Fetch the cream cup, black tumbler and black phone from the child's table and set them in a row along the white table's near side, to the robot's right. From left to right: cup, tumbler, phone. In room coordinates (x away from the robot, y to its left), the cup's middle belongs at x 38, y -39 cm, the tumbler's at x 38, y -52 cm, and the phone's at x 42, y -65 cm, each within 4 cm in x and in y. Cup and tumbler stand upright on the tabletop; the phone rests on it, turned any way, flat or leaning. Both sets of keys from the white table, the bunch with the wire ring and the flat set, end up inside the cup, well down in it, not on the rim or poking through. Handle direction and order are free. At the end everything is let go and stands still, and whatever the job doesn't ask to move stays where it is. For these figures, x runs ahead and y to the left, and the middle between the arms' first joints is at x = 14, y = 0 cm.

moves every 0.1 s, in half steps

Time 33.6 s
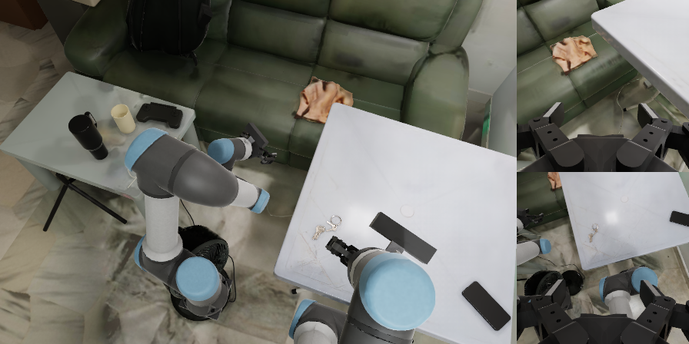C562 R546679297513593535581511442085 L506813445552568551561512422085

L322482438505462491500
L345484442505466491500
L384488451505474493500
L423492467503484497500
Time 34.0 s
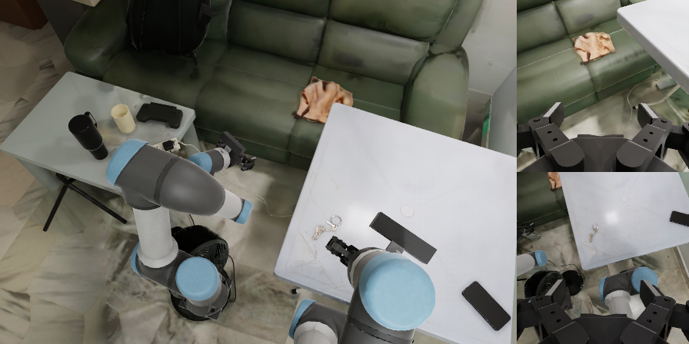C562 R546679297513593535581511442085 L487811438547565559572511431085

L456496480503490499500
L476498490
L489500494
L495502496
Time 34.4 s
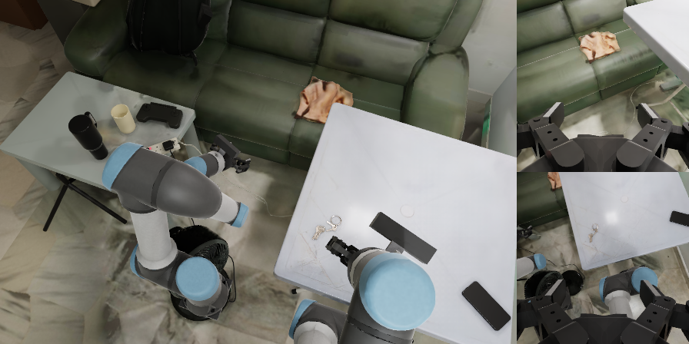C562 R546679297513593535581511442085 L483811436545565561574511433085

hold
hold
hold
L497502509501498498500
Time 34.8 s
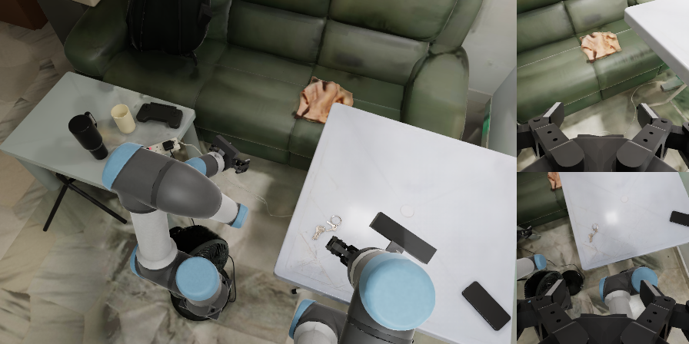C562 R546679297513593535581511442085 L483811436545565562574511434085

L484504539501492498500
L461510582502484494500
L428518634505472493500
L385532685508460490500
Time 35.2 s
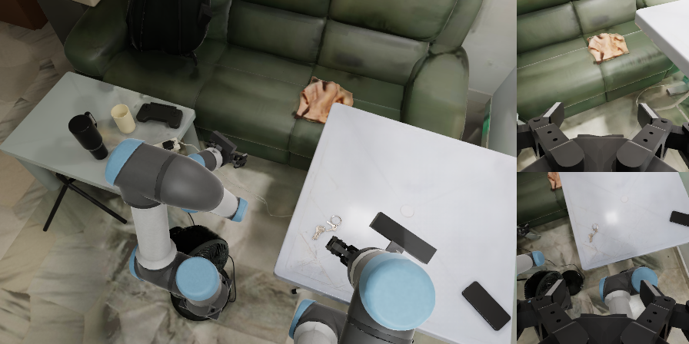C562 R546679297513593535581511442085 L478812444542563565578511439085

L333550726510448489500
L355546685508458490500
L308566698510452491500
L351554641507464492500
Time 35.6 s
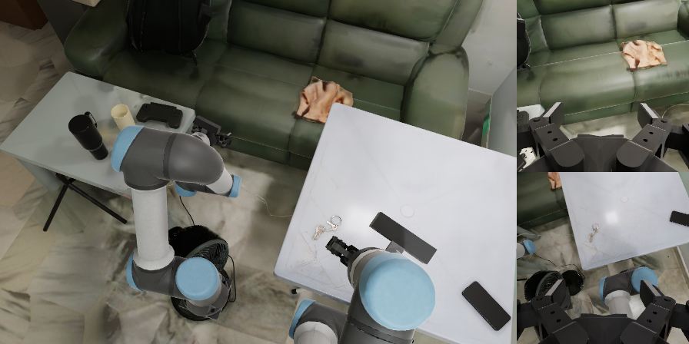C562 R546679297513593535581511442085 L460817468531559575589509456085

L292578659511454491500
L334564618508466494500
L264596632511454491500
L312578598508464494500
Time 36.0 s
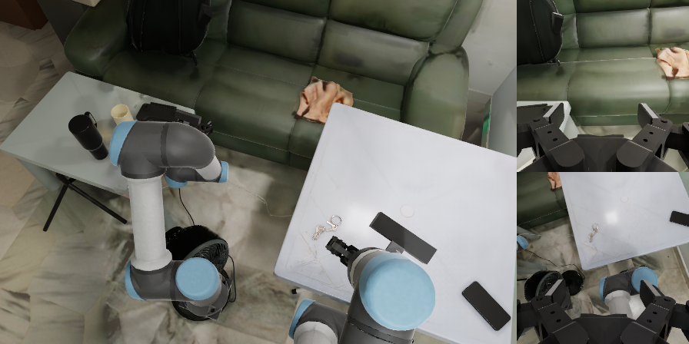C562 R546679297513593535581511442085 L438826485520555581596508472085

L238612602511454493500
L293590572508464494500
L220626564513454494500
L281600540510464495500
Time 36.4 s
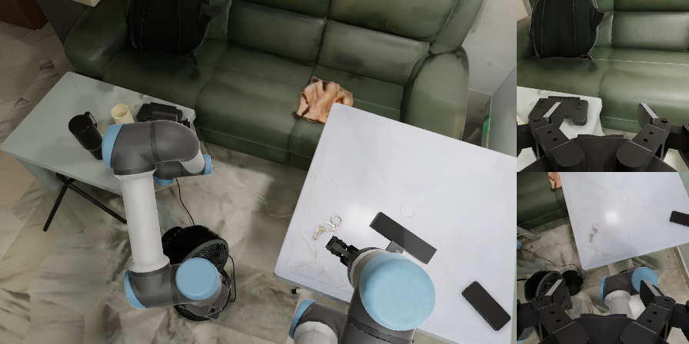C562 R546679297513593535581511442085 L410837495506551586599506489085

L214636524513454494500
L278608510510464495500
L222640484512456496500
L287610479510466497500
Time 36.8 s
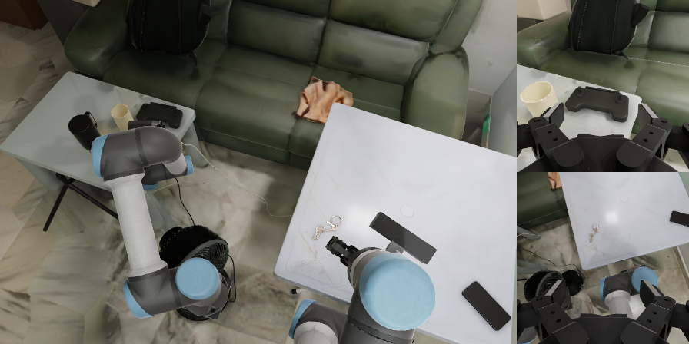C562 R546679297513593535581511442085 L379851497492547588600504506085

L240638450511460498500
L304606455510470497500
L269630426511464498500
L329600438509472499500
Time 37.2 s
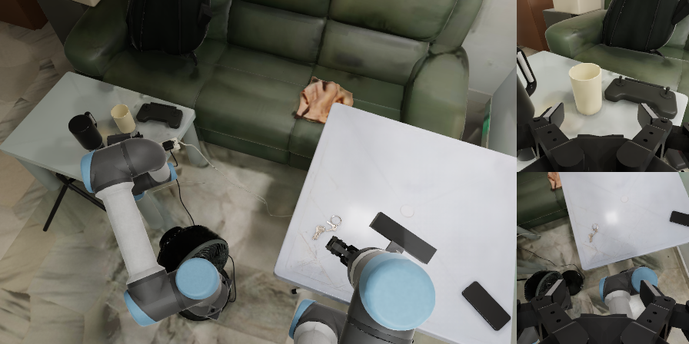C562 R546679297513593535581511442085 L352865491480543588598502521085

L308616414511468500500
L307620397511468500500
L317618392509468499500
L351598404507474498500
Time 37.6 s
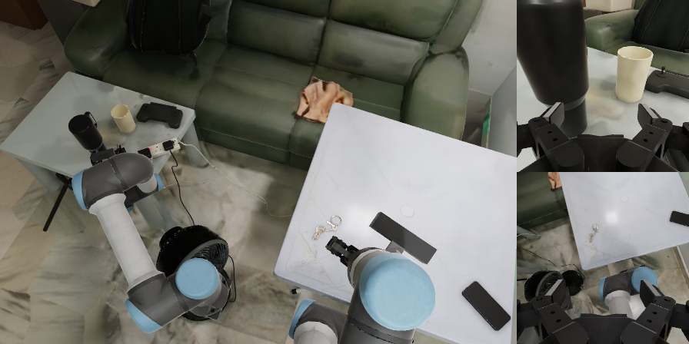C562 R546679297513593535581511442085 L330879481468539586594501534085

L401570432504482499500
L441544456503490499500
L470526477
L485516488
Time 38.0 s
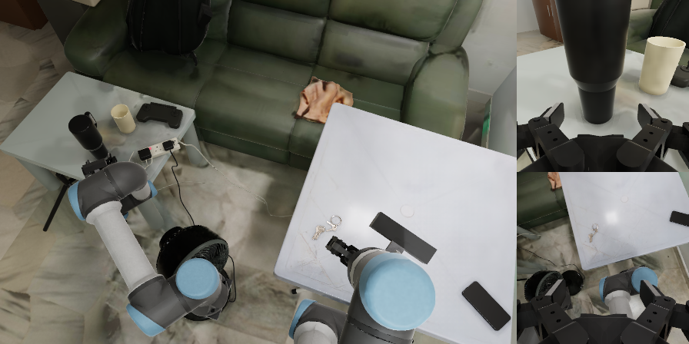C562 R546679297513593535581511442085 L321885474463538585592500539085

L493510495
L497508497
L498506499
L498504499
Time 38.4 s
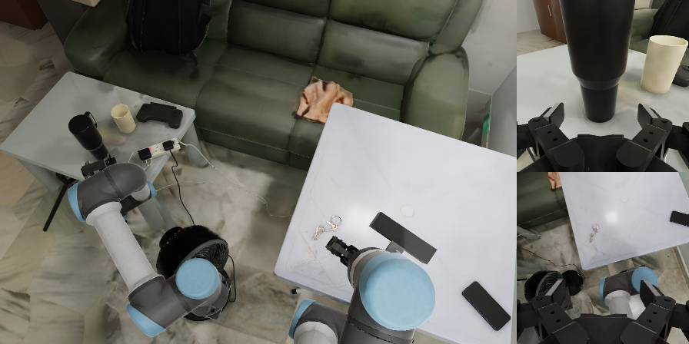C562 R546679297513593535581511442085 L320885474463538585592500540085

hold
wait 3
L497504508
L486518529
L471534558
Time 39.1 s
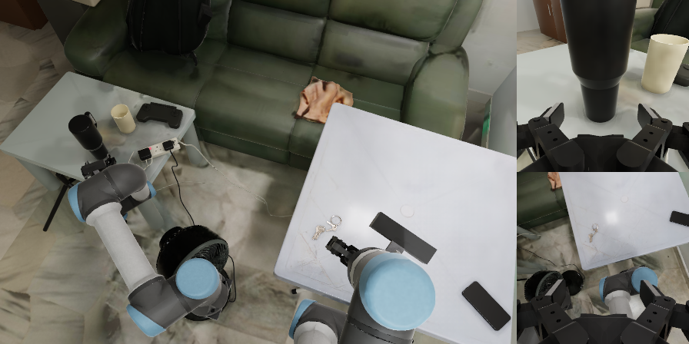C562 R546679297513593535581511442085 L319887475463538585592500540085

L457552587
L447564609
L444568618
L449564616
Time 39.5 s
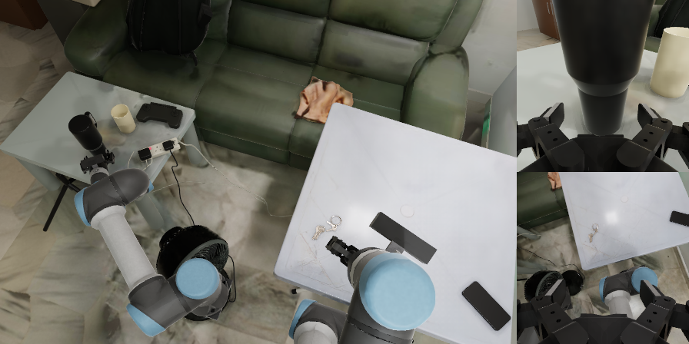C562 R546679297513593535581511442085 L313894486463538585592500540085

L458554602
L471538579
L482524551
L491514531
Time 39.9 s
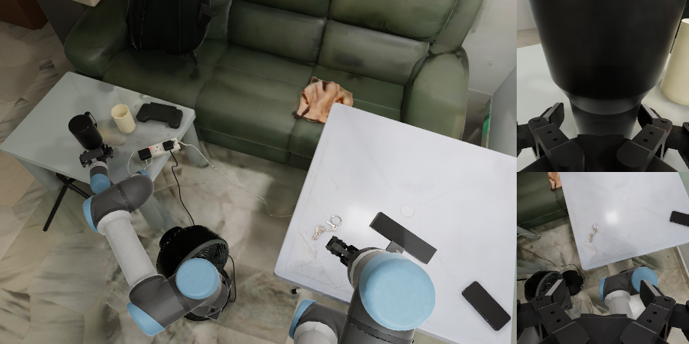C562 R546679297513593535581511442085 L308899496463538585592500540085

L499508516
L502504511
L504502508
L504500506
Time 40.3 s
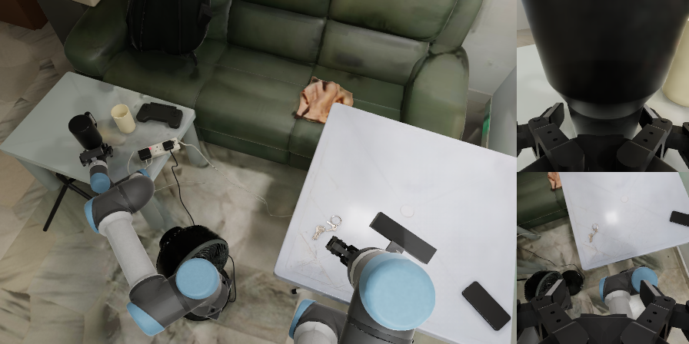C562 R546679297513593535581511442085 L308900497463538585592500540085

L505500504
hold
hold
hold
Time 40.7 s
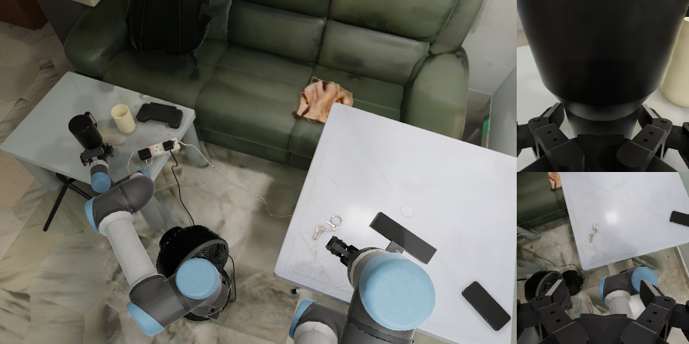C562 R546679297513593535581511442085 L308900498463538585592500540085

hold
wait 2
L498498499500500500464
L498498499500500500464
L498498499500500500464
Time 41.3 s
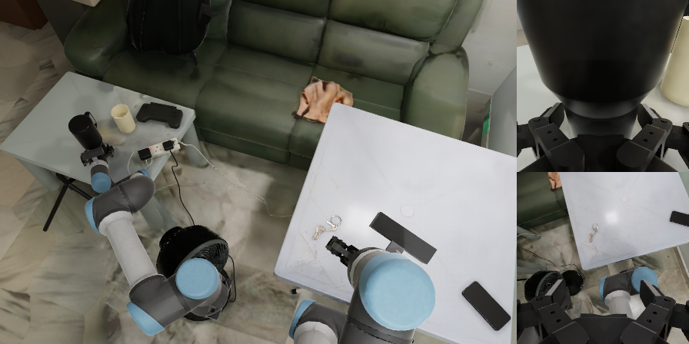C562 R546679297513593535581511442085 L309900498464538585592500540078

hold
L498496499502500501476
L497496501502500501476
L497496501500500500476
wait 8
L501492496
L510476489
L521454476
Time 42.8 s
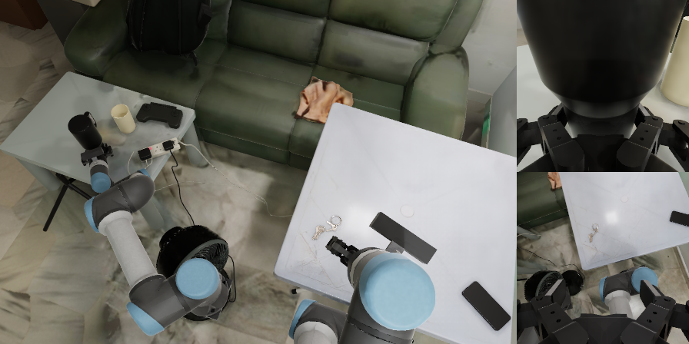C562 R546679297513593535581511442085 L309899497464539585592500540072

L535430459
L548414447
L552408442
L549420449
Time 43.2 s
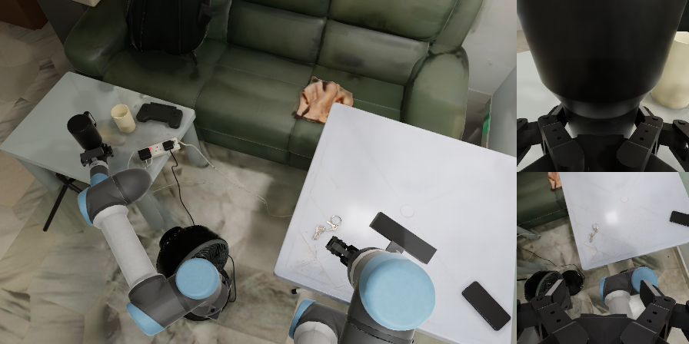C562 R546679297513593535581511442085 L313891491463539585592500540072

L538442464
L526464479
L516478491
L511488498
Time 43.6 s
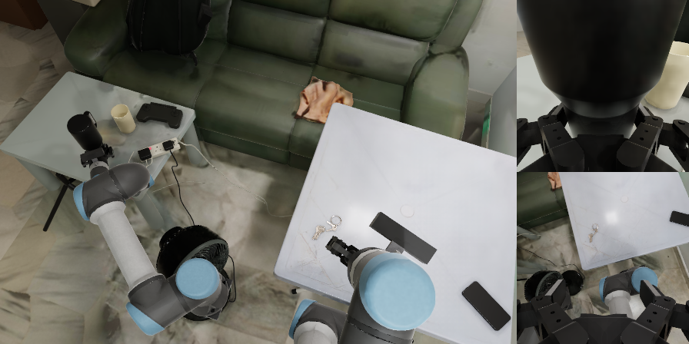C562 R546679297513593535581511442085 L316885487463539585592500540072

L508492501
L508494503
L507496505
L505498504
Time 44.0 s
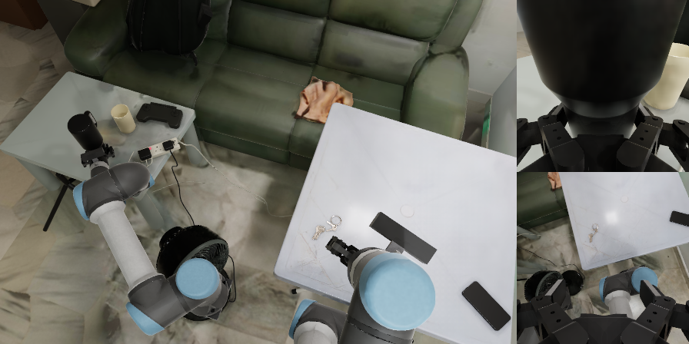C562 R546679297513593535581511442085 L316885487463538585592500540072

L503498503
hold
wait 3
L513494511500502500490
L559476544497512501490
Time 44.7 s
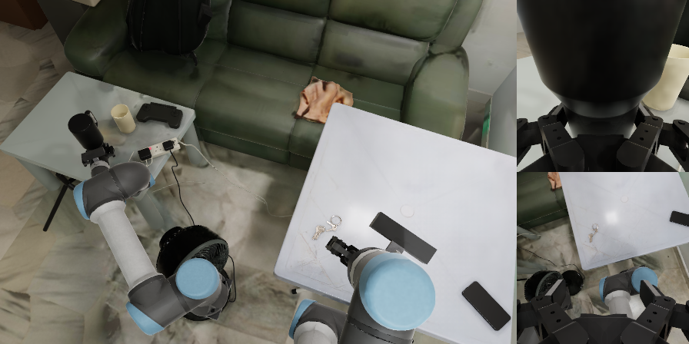C562 R546679297513593535581511442085 L317884488464538585592500539072

L632446590496528501490
L725410638493548502490
L703420621495544502490
L785392641493558502490
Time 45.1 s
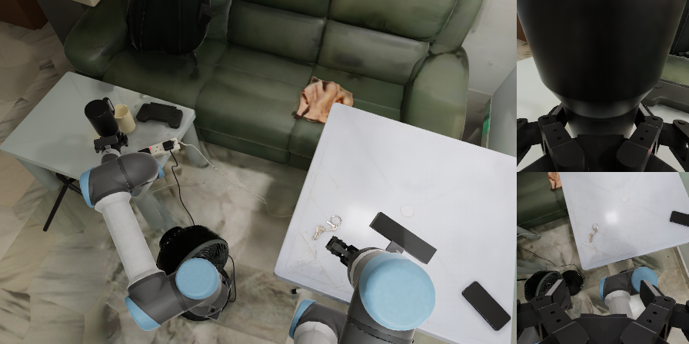C562 R546679297513593535581511442085 L337876501476539589597501525072

L725418603495546502490
L818388615493562502490
L753412583493548502490
L692434556496536501490
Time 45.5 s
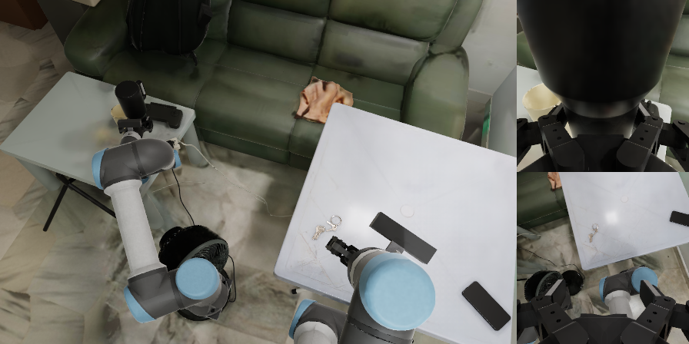C562 R546679297513593535581511442085 L369864515496541591600502503072

L783404556493554502490
L726424538495542502490
L860380530492568504490
L791404516495556502490
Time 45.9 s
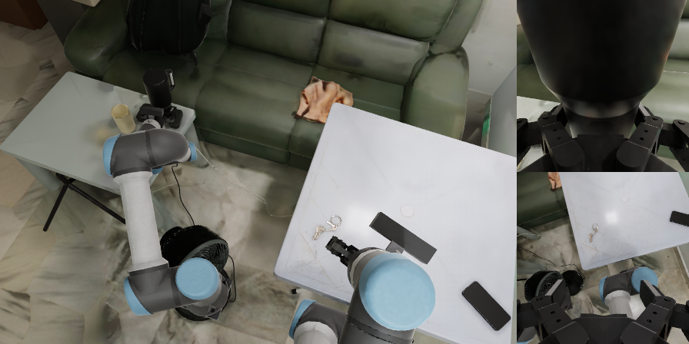C562 R546679297513593535581511442085 L401853521514543589598503483072

L724428506495542502490
L816398474495560502490
L749420472497548503490
L700436474497538501490
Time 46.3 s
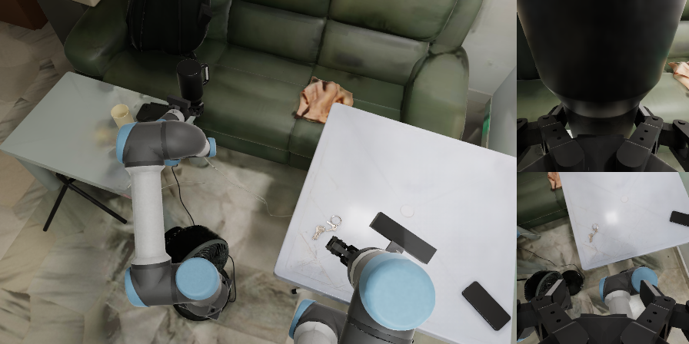C562 R546679297513593535581511442085 L434842520532545583592504462072

L798404430497558503490
L735424438497548501490
L690440445497538501490
L775410390497558501490
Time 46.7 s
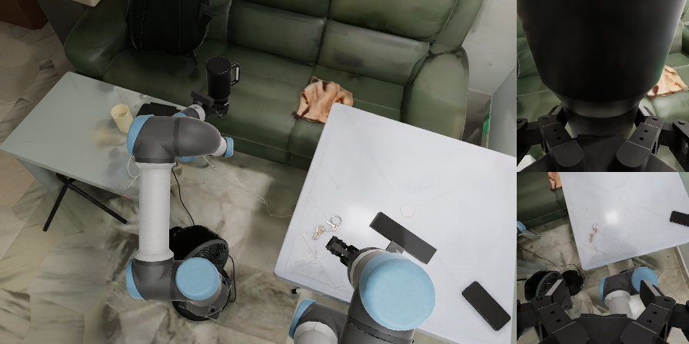C562 R546679297513593535581511442085 L462832514547546575583504445072

L719430407497546501490
L815396332495570502490
L748418358497558501490
L684440386497544501490
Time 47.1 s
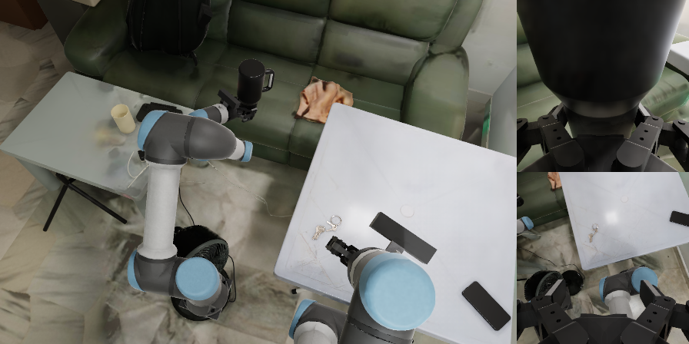C562 R546679297513593535581511442085 L494822499563547561568504427072

L725422326497558501490
L669442360497544501490
L723418283497564501490
L671438324497550501490
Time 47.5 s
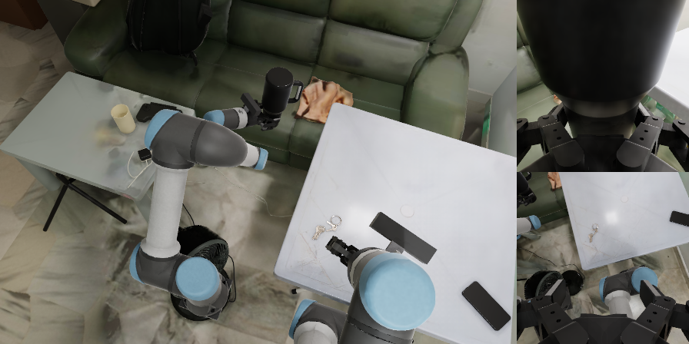C562 R546679297513593535581511442085 L518813480575548546551504414072

L693426268498562499490
L641446320498548499490
L646440282498556499490
L633442269498558499490
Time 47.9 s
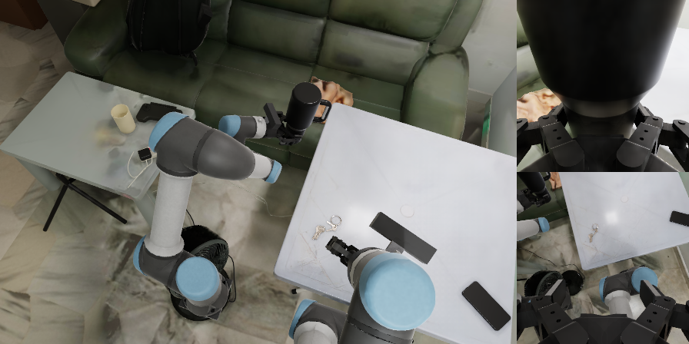C562 R546679297513593535581511442085 L538805456583548528530503405072

L601456313498546499490
L585460322498542499490
L558472363498532499490
L537482405497522501490
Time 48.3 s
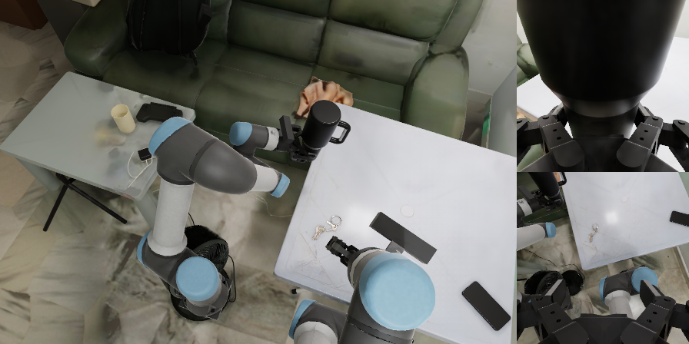C562 R546679297513593535581511442085 L549799434587547512513503401072

L523492440497514501490
L511498468497508501490
L506502483
L501502490
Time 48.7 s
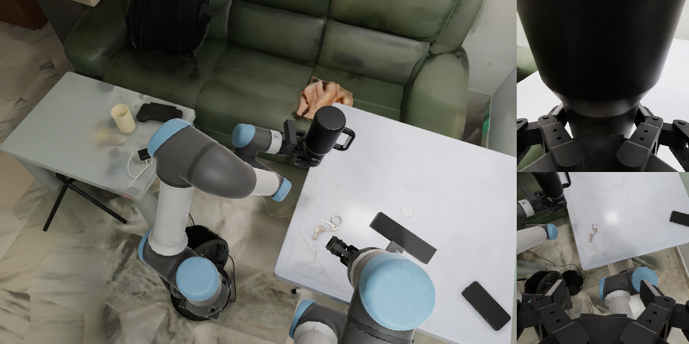C562 R546679297513593535581511442085 L551798429588548508508502400072

L500504494
L499504496
hold
hold
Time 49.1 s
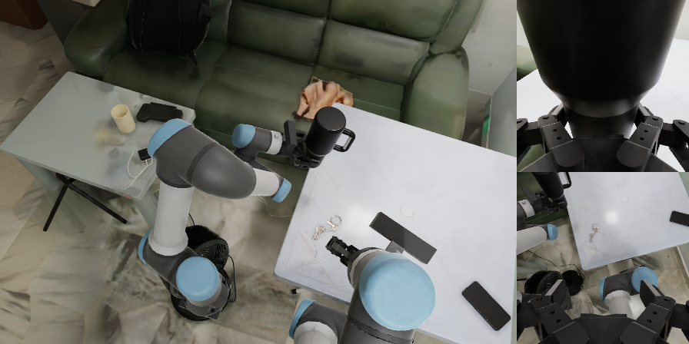C562 R546679297513593535581511442085 L551798428588548508508502400072

hold
L520502496500504500490
L577508480501518498490
L659518450501538498490
L752532401499560497490
L724530409499554497490
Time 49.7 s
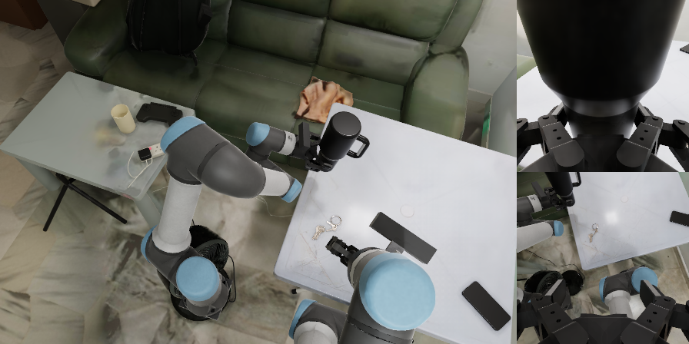C562 R546679297513593535581511442085 L567800423588547496494502400072

L784542353497570497490
L716534378497554497490
L773548311497572497490
L708538346497556497490
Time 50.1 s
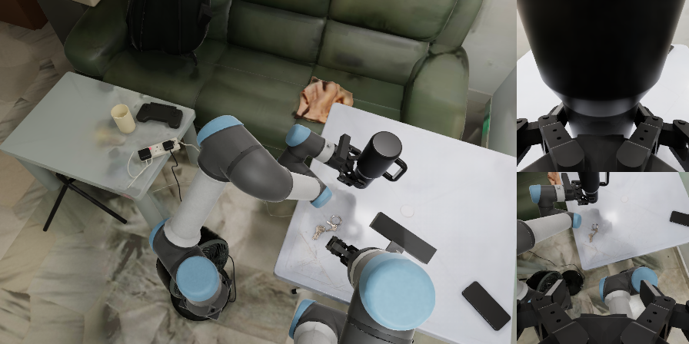C562 R546679297513593535581511442085 L597804406584546472468501405072

L760554264496574494490
L698544308497556497490
L644534353497542497490
L674548281495556496490
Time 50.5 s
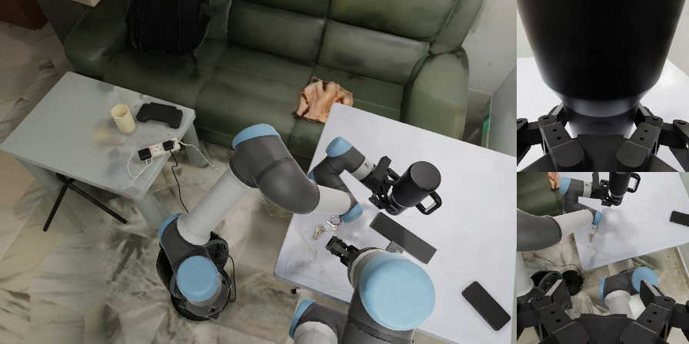C562 R546679297513593535581511442085 L622809383576544452446500416072

L632538326497544497490
L670556229495564496490
L631546281495550496490
L642558213493562495490
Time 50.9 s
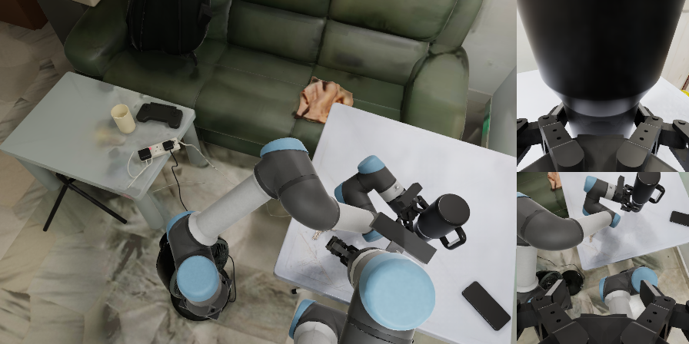C562 R546679297513593535581511442085 L640814357564542435429500430072

L603546277495548496490
L600554236495554496490
L569542302497540497490
L562544291494540498490
